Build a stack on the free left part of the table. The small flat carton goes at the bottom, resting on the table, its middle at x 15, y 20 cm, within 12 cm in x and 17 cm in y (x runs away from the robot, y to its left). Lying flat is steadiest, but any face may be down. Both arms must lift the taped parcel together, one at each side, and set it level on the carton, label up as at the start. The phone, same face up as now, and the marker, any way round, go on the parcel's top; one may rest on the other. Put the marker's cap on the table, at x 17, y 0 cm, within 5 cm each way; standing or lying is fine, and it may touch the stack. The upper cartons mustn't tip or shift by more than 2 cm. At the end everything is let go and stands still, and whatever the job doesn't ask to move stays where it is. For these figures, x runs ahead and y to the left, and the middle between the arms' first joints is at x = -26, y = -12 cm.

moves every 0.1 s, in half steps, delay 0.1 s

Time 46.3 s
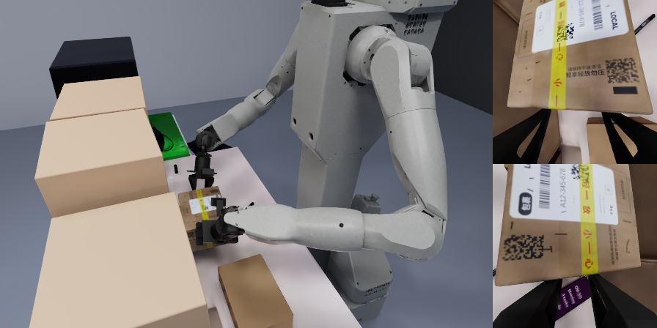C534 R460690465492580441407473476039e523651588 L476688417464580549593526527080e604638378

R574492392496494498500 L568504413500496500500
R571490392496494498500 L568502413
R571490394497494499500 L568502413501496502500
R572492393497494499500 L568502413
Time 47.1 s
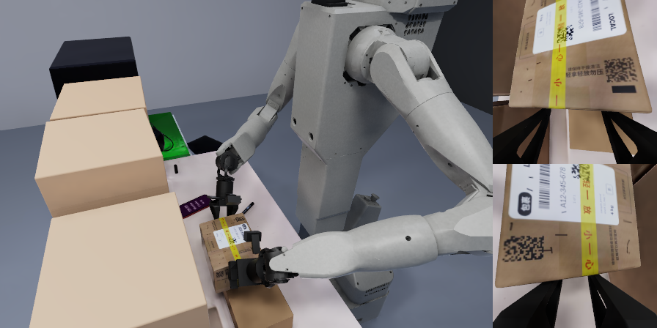C534 R485689428495580441408474472039e527659560 L502687380463580547592526530080e627617364

R568490401497494499500e537516408 L562504421503496501500e544450484
R557498417 L551514442
R551510435 L543522456
R533522463 L524526482
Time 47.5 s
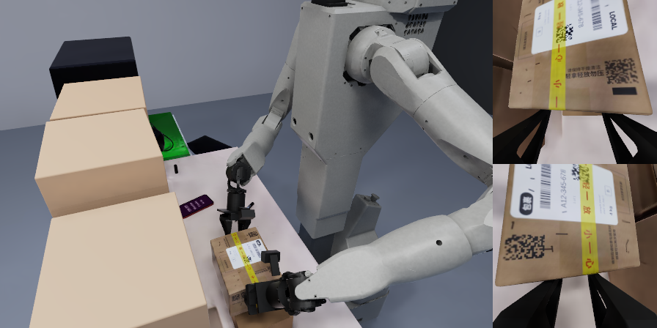C534 R494689413496580440408473470039e531661548 L512689366462581546592525531080e633610361

R521524477 L508524495502498503500
R513522487e530508484 L501522506
R511518491e531508485 L499518510
R511510498 L501512502
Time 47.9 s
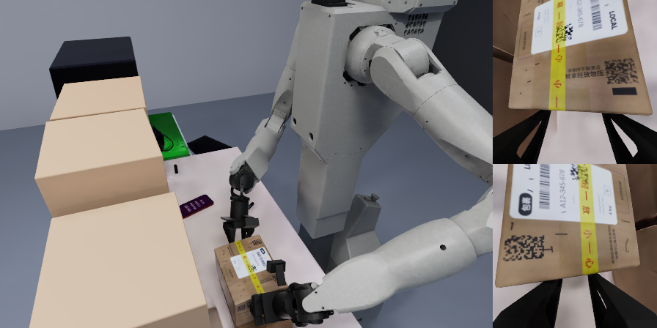C534 R495693411496580440408473471039e534662545 L514693364462580546591525532080e634610362

R509504506 L503506493
R501500521 L504500481
R492502536 L508498467
R484502538e513504525 L513494461
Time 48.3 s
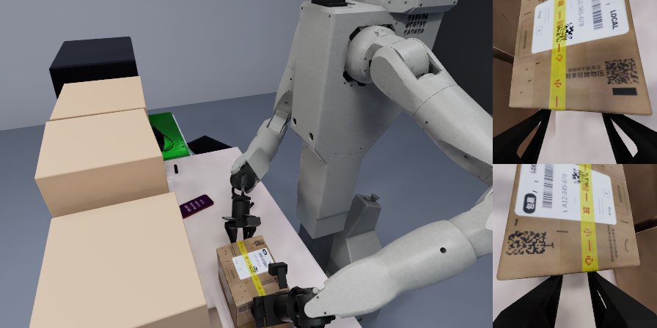C534 R496692413498579438409474469039e537663546 L515693363461578548591526532080e634610362

R481502541e515504521 L515490460
R485510528 L514494465495500496500
R487514517 L515504474494500494500
R485516514506504501500 L511508484495500496500
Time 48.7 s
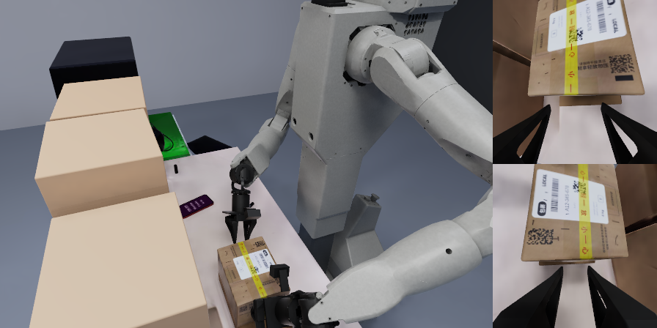C534 R497690415500578437409474468039e538663549 L514690360460577549591527532080e634608361

R485516514506504501500 L510510486
R485514514504504502500 L510510486
R489512509 L509510485
R494508506 L509508487
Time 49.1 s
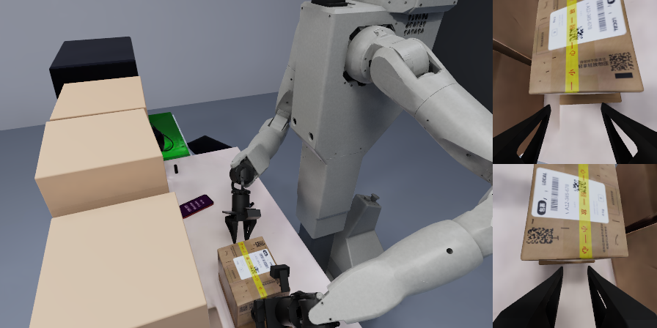C534 R497690416499578438409474468039e538663549 L515690359460578548591527532080e634608361

R494506506 L507504493
R498502504 L503502498
hold
hold
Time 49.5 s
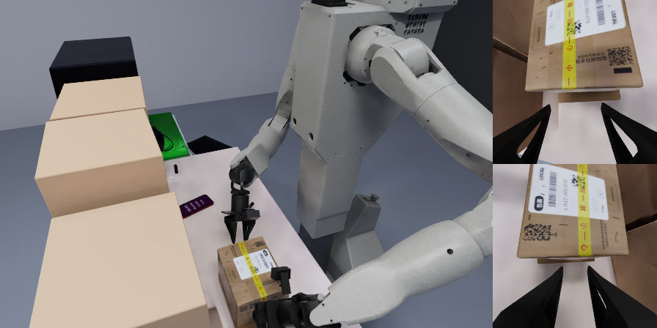C534 R496691416499579438409474469039e538663549 L515691359460578548591527532080e634608361

hold
hold
R491500513500502500515 L500486500500500500510
R484502527500504500515 L500472500500500500510
R470506554501508497509 L503448498501500497506
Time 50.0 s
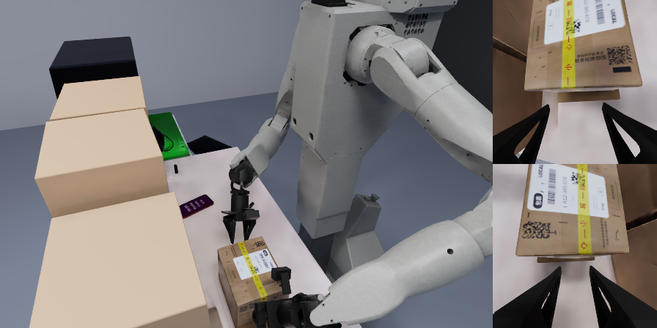C534 R494691418498579438408474470053e539664551 L516690359461579548591526532089e635605360

R462506571500512496500 L499422498
R453510591499514494500e527504558 L489414516496504500500
R450512602499516494500e533502564 L484418538493510500500
R455514606499516494500 L475452565493514500500
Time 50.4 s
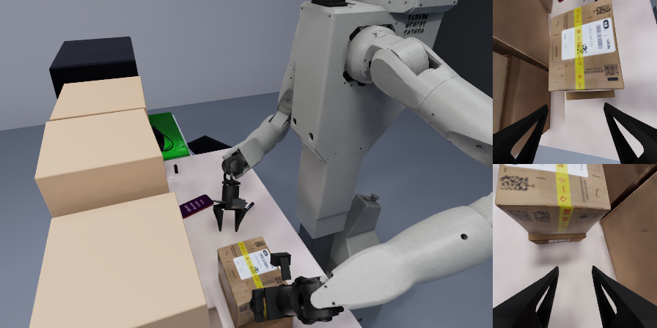C534 R482692435493578438405476481053e541664560 L514673360462580546592527528089e635598356

R478510563500508496500 L472484565493514500500
R477508561500508496500 L466500571493516500500
R488500534 L458492562495512503500
R471500559496508498500 L448484568493514504500
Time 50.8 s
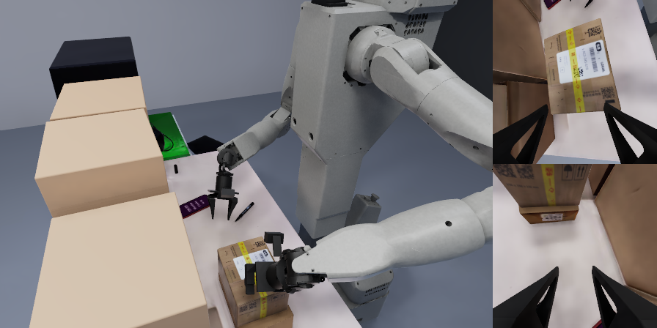C534 R477693448491578438403480488053e545663570 L510674374469584546595525518089e631601356

R479504542 L458486557492512503500
R469510567500510496500e521498529 L451484569490516504500
R482504542501506497500e518500514 L461488558493512504500
R472506557498510497500 L451490573493514504500
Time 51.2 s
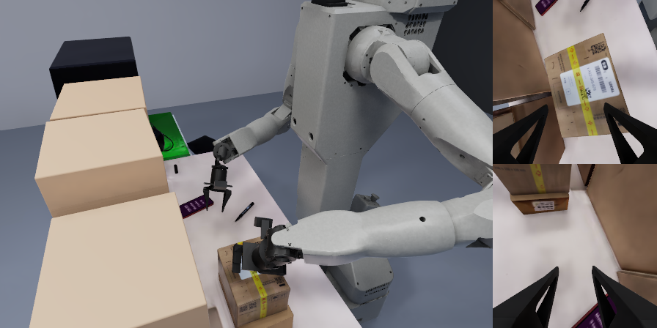C534 R469694461488578439402481495053e547662575 L503673385474587543596526506089e625610359

R490504532 L463492558494512501500
R475504558497508495500 L451488573492516503500
R479502542499506498500 L459486559495512503500
R467504563498510497500 L448486575493516504500
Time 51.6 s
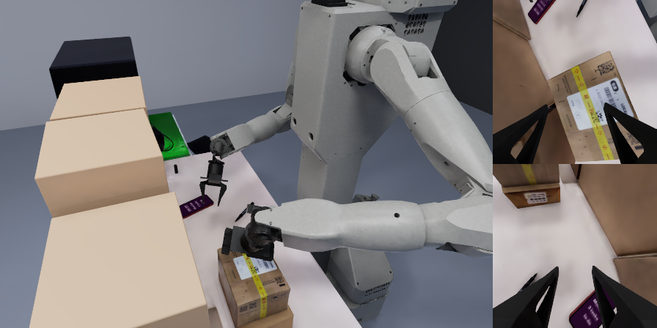C534 R465695469486577438401483500053e550662578 L497673397478589540597526496089e617618362

R479502542499506498500 L465492557494512501500
R476506560500508496500 L451490576489518502500
R461508581499512494500 L440494601489522502500
R446508602497516495500 L425500622485528502500
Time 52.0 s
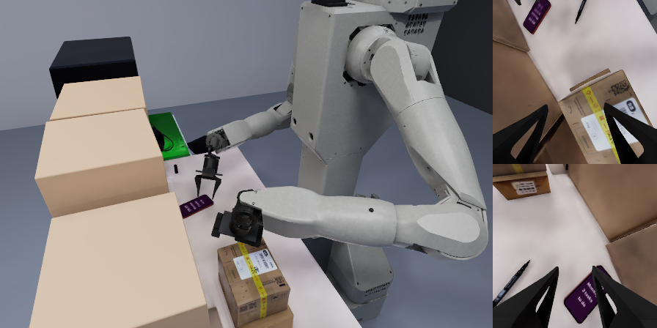C534 R459694480484576437401486507053e551661584 L491675409485593534596522482089e604627368

R443508609500516496500 L418504636489528505500e377564563
R452512601499516494500 L421512630487528501500e376552566
R452510596499516494500 L422522624487528501500e376540566
R452512596497514492500 L421528627485528502500e375530569
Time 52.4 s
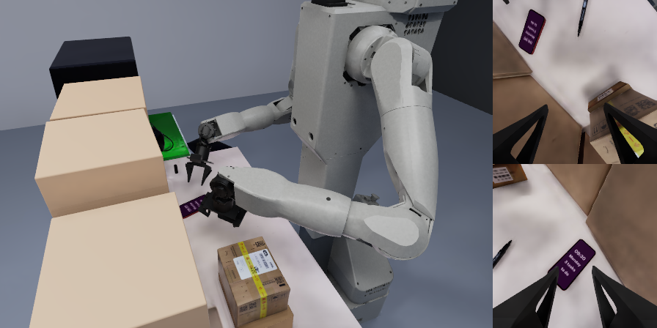C534 R446695503477576440403488521053e551658590 L479680434491596527591519462089e584636379

R450512597497514492500 L421528627485528502500
R444508603497516495500 L423528626487528501500
R444508603497516495500 L425530625486528500500e380506580
R448510598499516494500 L424534628484528501500e378496584
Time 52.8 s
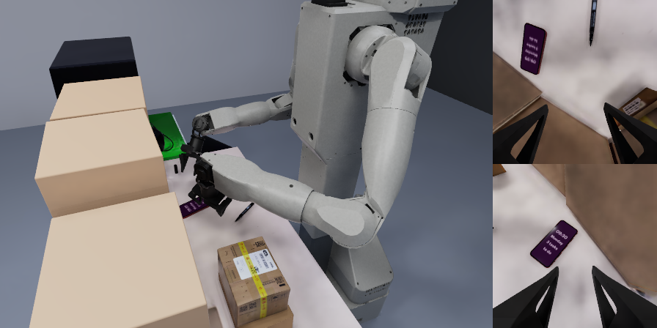C534 R435697523474576440405493532053e550656595 L467688455496598519583513445089e564641392

R448510598499516494500 L422530629484528501500
R447506597497516495500e476482527 L422528629485528502500e385488603
R445506596497516495500e471482525 L424532630484528501500e386482612
R443502597498514497500 L421536634484530501500e387474625
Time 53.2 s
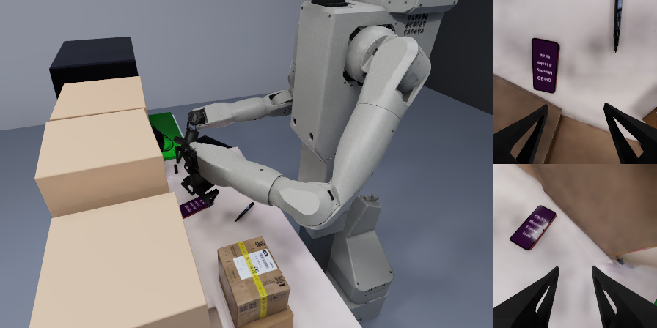C534 R426700543471577443410498543053e547654599 L456696475500600508572506431089e545640408

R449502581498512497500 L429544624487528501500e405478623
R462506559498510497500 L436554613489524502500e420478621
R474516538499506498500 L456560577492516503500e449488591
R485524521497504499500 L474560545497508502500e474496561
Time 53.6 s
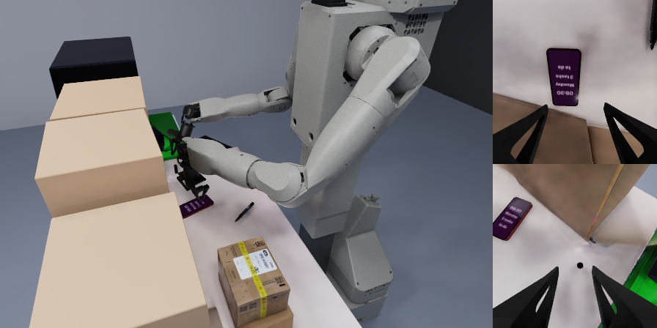C534 R417701558467577446413498550053e542651601 L447705493500600501562500421089e533637424

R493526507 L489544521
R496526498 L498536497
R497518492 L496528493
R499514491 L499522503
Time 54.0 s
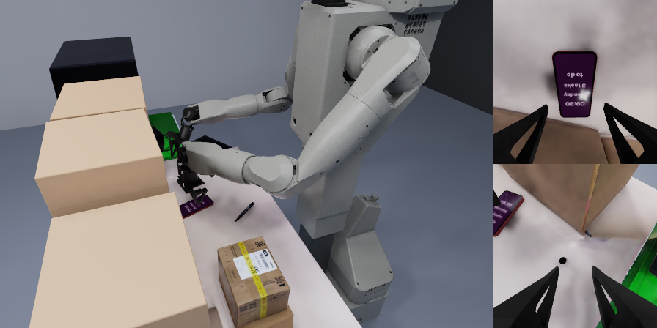C534 R416706560467577445414499551053e541652601 L446712494500600500561500421089e531637430

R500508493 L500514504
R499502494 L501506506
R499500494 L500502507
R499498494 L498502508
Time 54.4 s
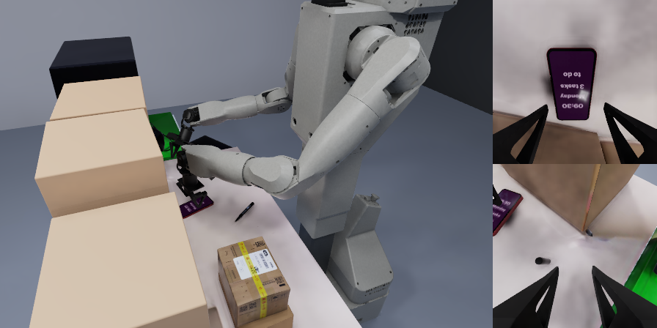C534 R416707560467577445414500551053e541652600 L446714493500600499562499421089e531638430

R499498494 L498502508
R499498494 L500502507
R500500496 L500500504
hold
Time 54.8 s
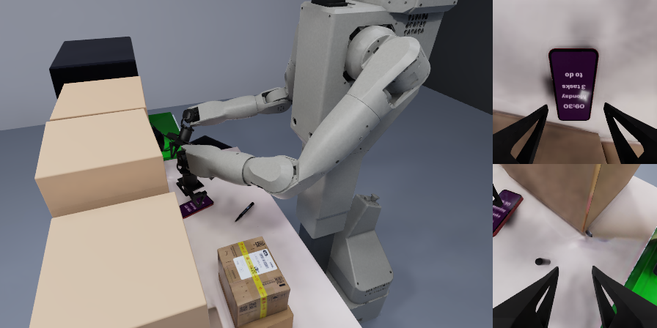C534 R416707559467577445414499551053e541652600 L445714494500600500562500421089e531638431

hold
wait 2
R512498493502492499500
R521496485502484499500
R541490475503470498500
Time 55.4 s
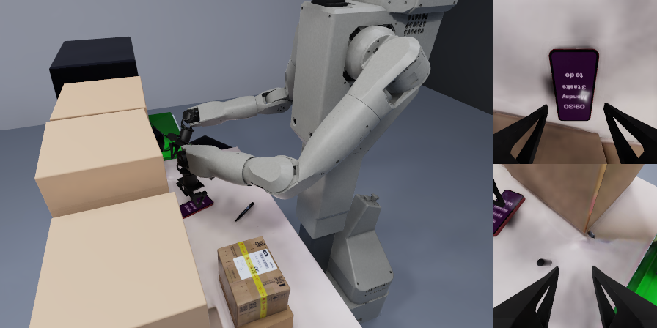C534 R418708556471577443411501546054e541651601 L445714494500600500561500421089e531638431

R549482472504462500500
R548486479506462501500
R545496481506466501500
R527508490504480500500
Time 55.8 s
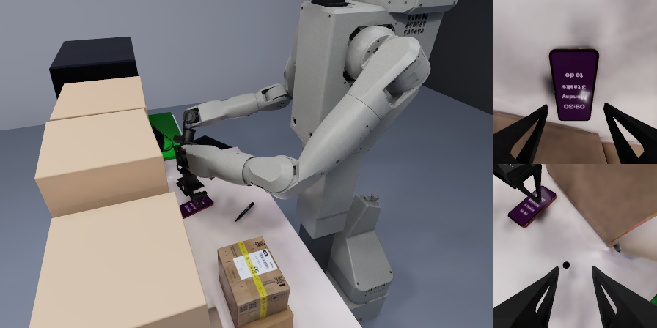C534 R427705550486578439403500522054e541649605 L445714494500600500561500421089e531638431

R512514497503492498500
R502508503
R500504504
hold
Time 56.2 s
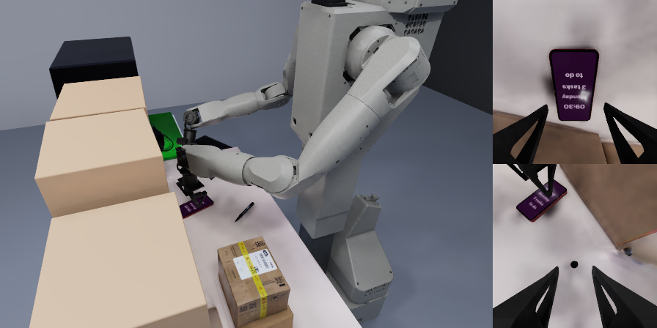C534 R429707550489579439402500518054e540648607 L445714494500600500561500421089e531638431

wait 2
R501508497 L500506504
R504516495 L503510508
R503532489 L504522510
R502542485 L503532508499502498500
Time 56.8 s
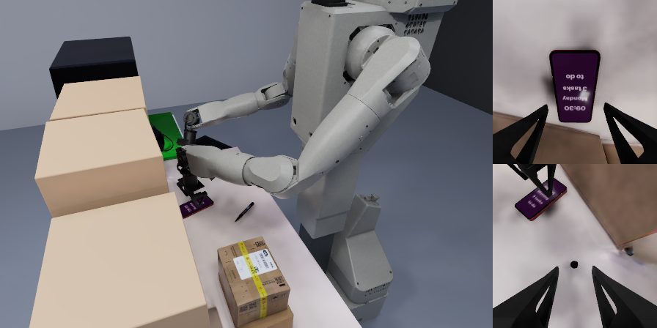C534 R430709549489579440402500518054e540649605 L446716495500600501561501421089e531638432

R500542481 L502534503
R498532485 L501530502
R495522492 L498522501
R496516493 L498516501
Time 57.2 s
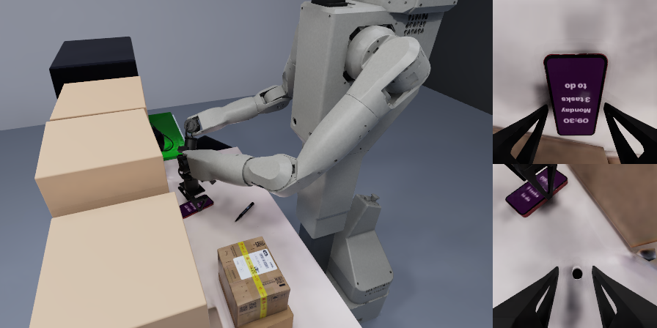C534 R430717546490579440402501518054e539650602 L446722495501600500561500421089e531639434

R498508497 L499508503
R498502497
hold
hold
hold
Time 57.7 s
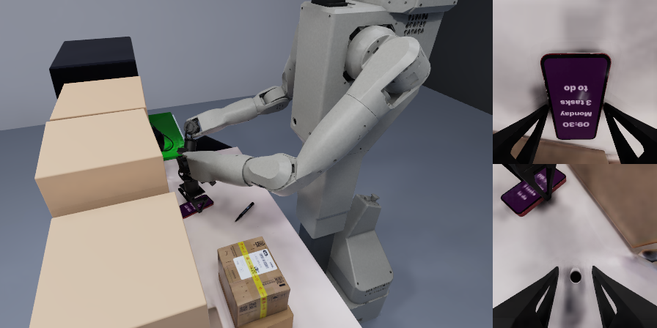C534 R430717546489579440402500518054e539651601 L446723495501600500561500421089e531639435

hold
hold
R500502500500500500460 L500502500501500502460
R500500500500500500460 L500500500501500502460
R500500500500500500460 L502502499500500500460
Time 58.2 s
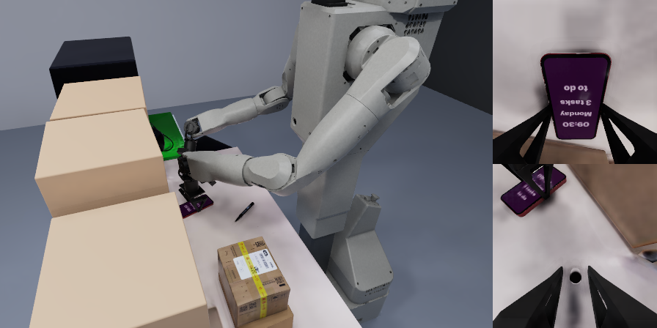C534 R429718546489579440402500518019e539651601 L446723496500600500561500420076e531639435

R500500500500500500480 L503502501500500500460
R500500500500500500485 L501500502500500500460
R500500500500500500485
R500500500500500500485
R500488500 L502490499
R500478500 L502478499
R501464502 L499462498
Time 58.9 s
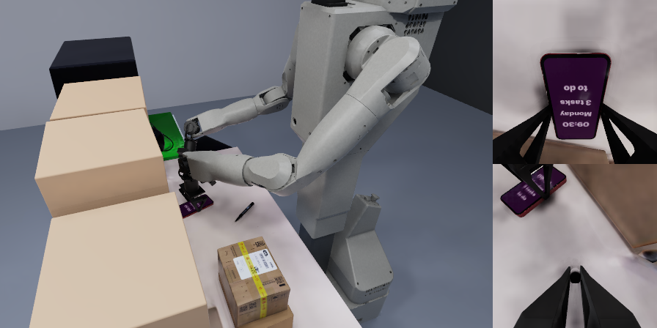C534 R430716545489579439402500518015e539650602 L447723497500600501560501420076e531639435

R501454502 L497446495
R501460506 L490448492
R498470508 L485454491
R503486505 L486470490
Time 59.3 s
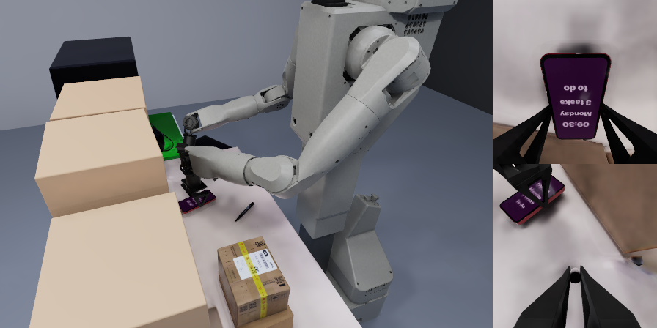C534 R429709545489579439402500518015e540650603 L448717497500600501560500420076e532639432

R504496502 L490480492
R504502502 L491486494
R502500503 L491486494
R502500503 L491486494
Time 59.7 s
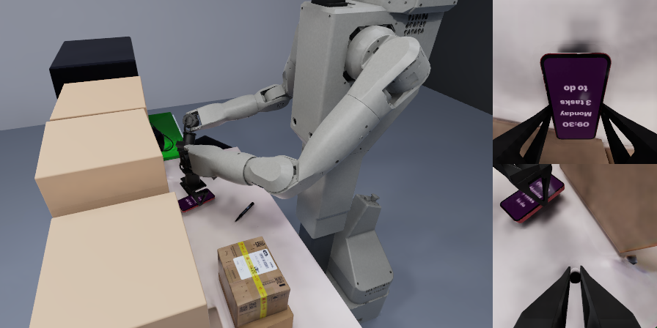C534 R429708545489579440402499518015e540649604 L448716497501600500560500420076e531638432

L491488494
L493492497
L497496499
hold
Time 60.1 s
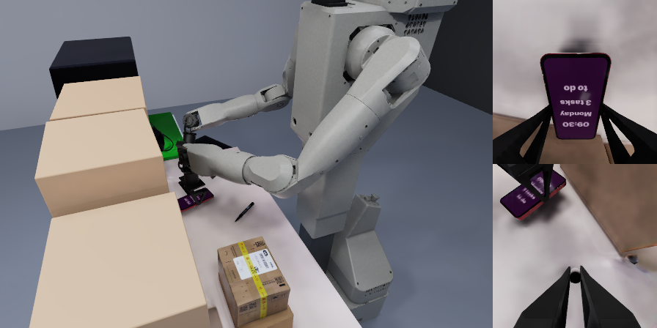C534 R429708545489579439402500518015e540649604 L446714496500600500560500420076e531638431

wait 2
R509500485500498500490 L507492484500496500490
R517500471 L514484470500490500490
R531500440498496501490 L528468440500482500490
R545500418498494501490 L540462416499474498490
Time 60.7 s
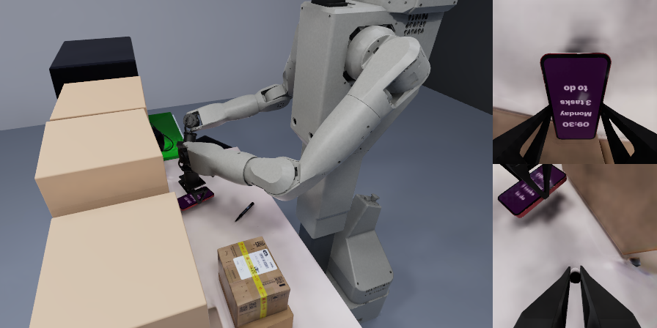C534 R431707542489579440401500517015e541650603 L448709492499600500565500424076e534638425

R560502392498492501490 L551454397501470497490
R565504381500492500490 L555452388500468500490
R562500381500492500490 L558446386500466500490e560486385
R559496383498492501490 L560442385500466500490e560476385
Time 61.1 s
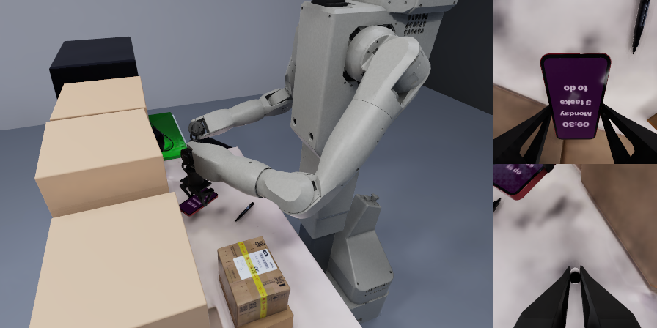C534 R444709520493580440401501512015e546654598 L457699473500600501580500440076e543638407

R557494384497492502490 L560436380499464498490e561470386
R557496384498492501490 L554428374498462501490e564462387
R558496381498492501490 L553426373498462501490e568454389
R552492380497494502490 L557428372498462501490e570450393
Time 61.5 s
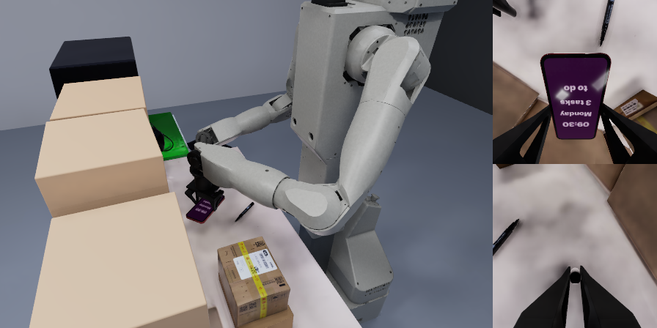C534 R457710498498580440400501506015e549658590 L467687454501600501592500460076e554632389

R552490380497494502490 L560434370498462501490e576446396
R555492381498494501490e500518448 L563438366498460501490e583440399
R555490381498492501490e499516446 L565450358497458499490e593438404
R551490385499492503490 L568458352497456499490e601436409
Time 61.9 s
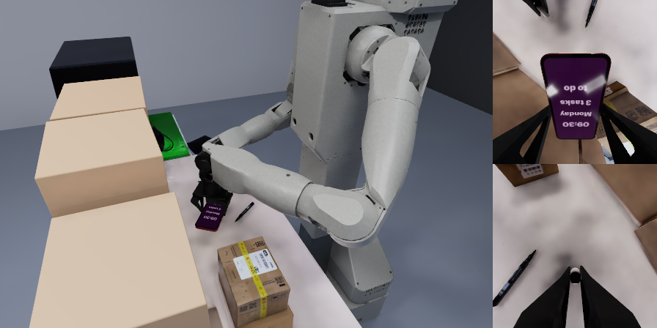C534 R470710475501580440400502500015e550662580 L477677434501600501598499482076e566624373

R551490381498494504490 L570472348498454501490e611436417
R551490381497494502490 L574486343498452501490e620438425
R555490381497492499490 L578498342498450501490e625440436
R555492381498492501490 L585508341497450499490e626442445
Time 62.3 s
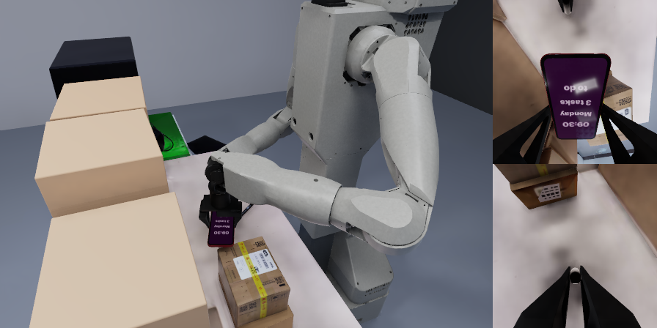C534 R481709453504579439400501495015e551664568 L486672411500600501600500508076e582614361

R543496395 L578514352497454499490e614448457
R535502412498496501490 L568518368497460499490e599454469
R522520444 L550534410496474498490
R508532467 L530550453498486497490
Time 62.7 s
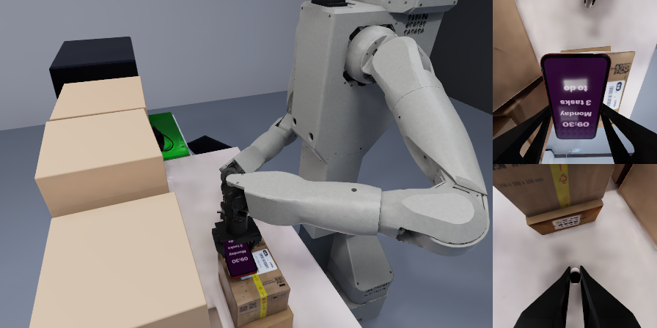C534 R491710435507579439400502491015e552666557 L498674386500600499594500533076e598607354

R496536490 L507548493
R496532498 L505542508
R496522498e512502485 L501532506
R496516498e511502488 L498524501
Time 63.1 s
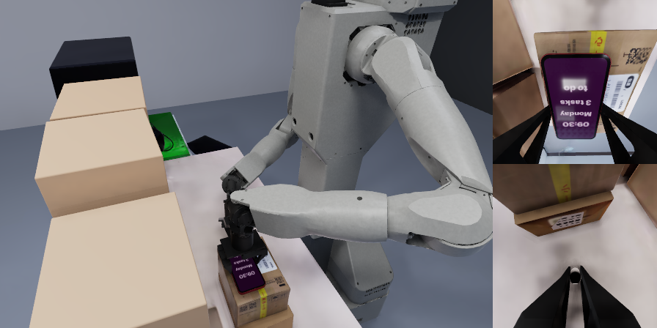C534 R490717435505579439400500492015e553666554 L500682386502600500594498535076e601608355

R501506494 L496514498
R503502493 L497508499
R502502496 L500506500
R502502496 L500506500
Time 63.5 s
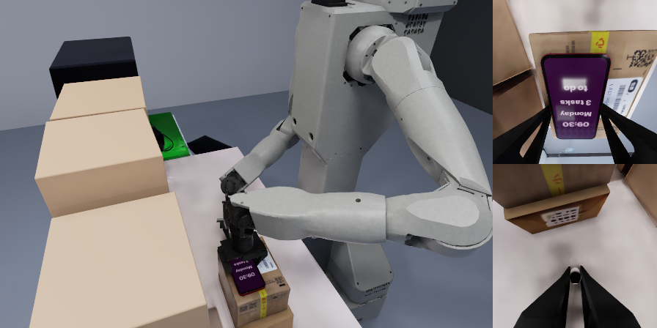C534 R489717435505579439400500492015e554666553 L500683386502600500594498535076e601609355

L499506498
L497504499
L500504500
L500504500
hold
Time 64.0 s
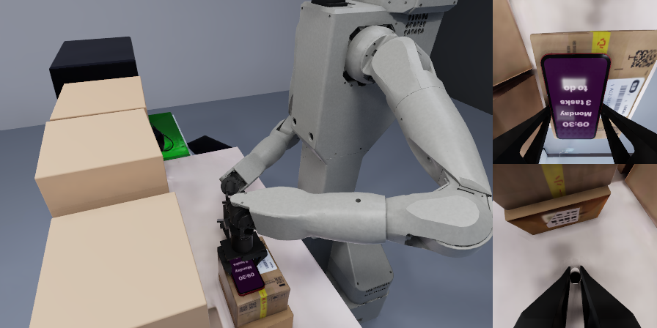C534 R489717435505579439400500492015e554666553 L499683386501600500594499535076e601609355

hold
hold
R500502500500500500530 L500502500500500500515
R500500500500500500530 L500502500500500500515
R498500501500500500525 L500500500500500500514
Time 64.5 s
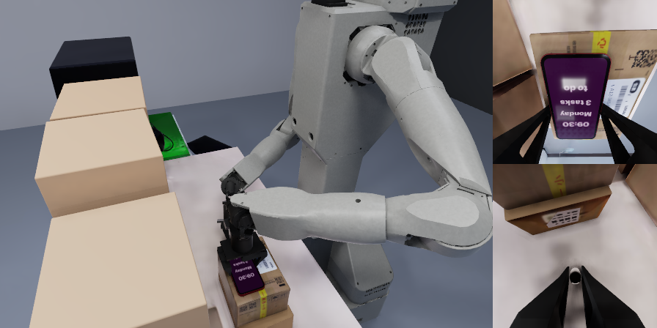C534 R489719435505579439400500492039e554666553 L499683386501600500594499535086e601609355

R497494499498500501505
R497494499
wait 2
R498490501 L500486500
R498478501 L500474500
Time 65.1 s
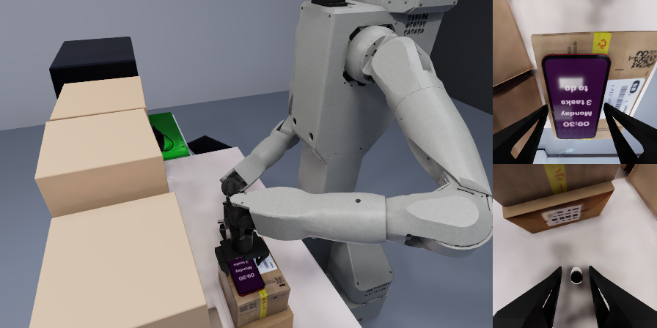C534 R490718435505579439400500492044e554666553 L499683386501600500594499535089e601608355

R498458504 L501450513500504500500
R494444509 L501428528500508500500
R476452548501504502500 L497440568498520501500
R460468584501506502500 L496468606499528503500
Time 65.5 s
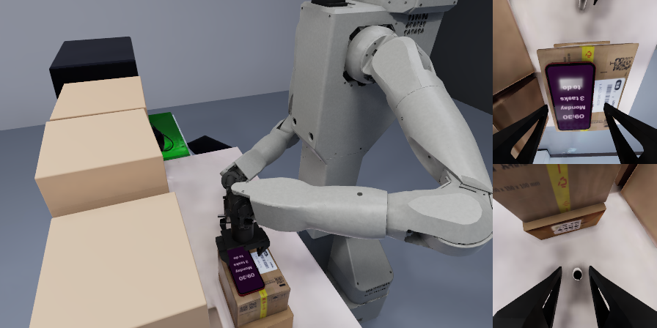C534 R490708436505578438400500491044e554666556 L499673391500600499596501529089e599608355

R450484609503510501500 L500492637502534499500
R453496617504510500500e510494569 L506502652505538497500
R461498612502508499500e516492563 L499508642503536498500
R464496605501508497500 L494510634503534501500
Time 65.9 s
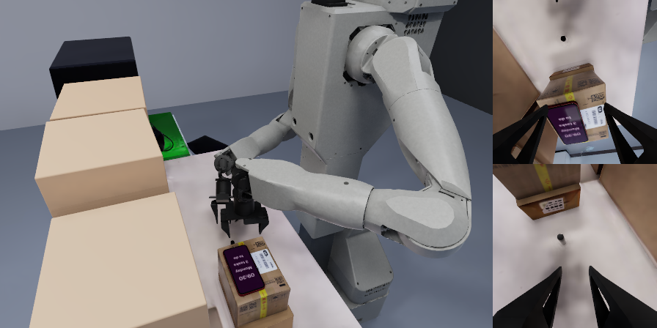C534 R478706458500579439400499499044e554665568 L500676417501600499600499506089e590614359

R462492602500506500500 L495524631501534502500
R459492604500506500500 L499536630502534499500
R456490608502508499500 L502548628502532496500
R457492609503508501500 L500552625502532499500
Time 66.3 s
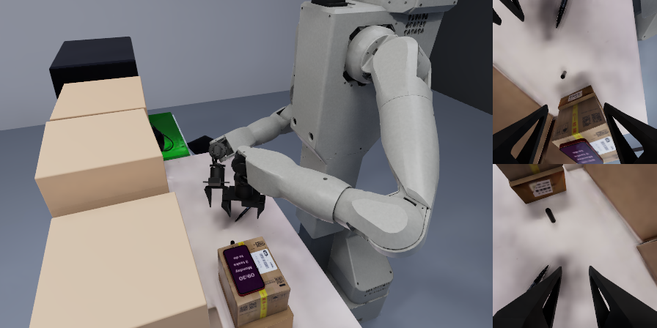C534 R469703478497579438400500505044e555662580 L500683442500600500598500482089e578623368

R461492604502506499500 L496556618500530500500e432538557
R463492603502506499500 L498556617502530499500e430534558
R458492606502508499500 L491552617501530502500
R458490606500508500500 L486550617502530503500
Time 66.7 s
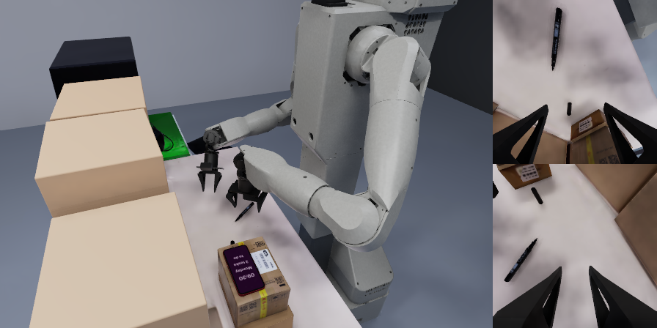C534 R460701499494579439401500511044e555659590 L501696465502600500592498462089e567632380

R461492600500508500500 L491556614501530502500
R463494596502506499500 L499562612500528500500
R470496580502506499500 L497556575500518500500
R474496568 L499552540502508499500e483516534
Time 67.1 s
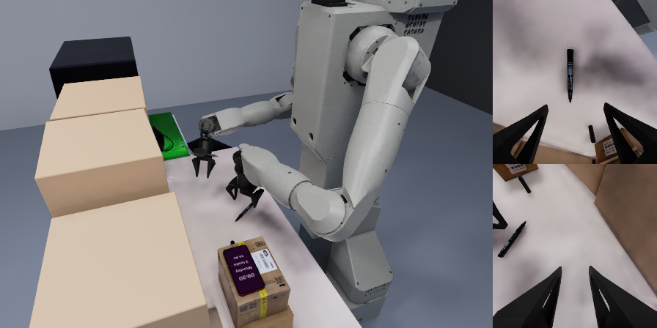C534 R452698517490579439401499516044e555655598 L500708485500600500584500445089e558638392

R485498547500502500500 L502540511e497508514
R489500535 L499528491
R496500517 L500512496
R500502504
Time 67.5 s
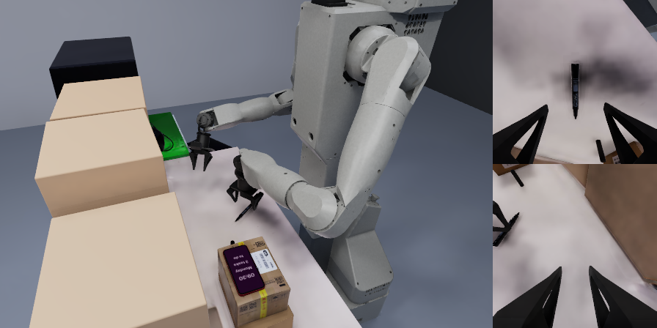C534 R449697525488579439402499518044e555654601 L500714486500600500583500445089e557640396

hold
hold
hold
L501506502500504500460
L501512506500506500460
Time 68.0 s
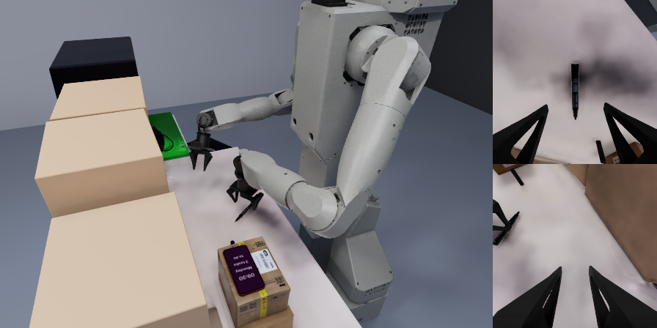C534 R449697525488579439402499518044e555653601 L500714486500600500583500444076e557641396

L500524504500504500470
L503534505500504500490
L505534504
L507530503
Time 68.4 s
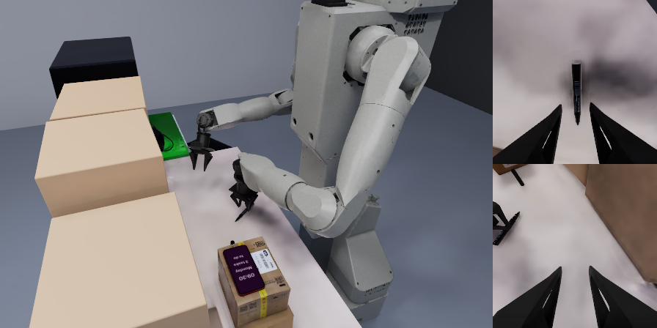C534 R449697525489579439402499517044e555653601 L500719486500600500582500442044e558642397

L501522502e515516512
L501518502e515516512
L507512503
L504502502
